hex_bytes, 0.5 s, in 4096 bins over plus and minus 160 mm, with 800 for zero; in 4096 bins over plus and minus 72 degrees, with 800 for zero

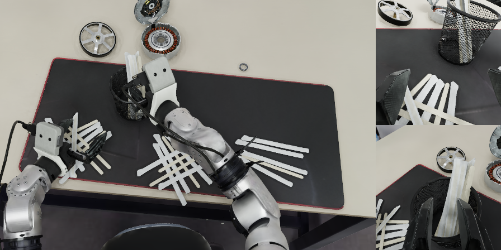R -58 741 428, -57 32 76, 82 14 56, 26. L -162 797 350, 50 26 83, 86 -22 -45, 82. Camera 861, 5 91 42, 100 -6 0

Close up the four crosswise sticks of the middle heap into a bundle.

7F38027388097FB7F0ACF800800800800800800000
